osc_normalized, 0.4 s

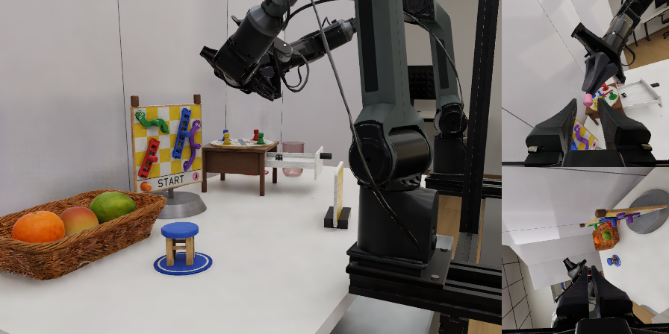R 400 -28 305, 35 89 -29, -17 -25 -95, 6. L 391 12 297, 50 -86 -10, -77 -39 -51, 35. Camera -123 877 282, 48 -86 -18, -87 -49 0

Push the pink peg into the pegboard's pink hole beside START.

[0.005, -0.008, 0.002, -0.001, -0.004, -0.004, 1.00, 0.000, -0.002, 0.001, 0.004, -0.009, 0.006, 1.00]
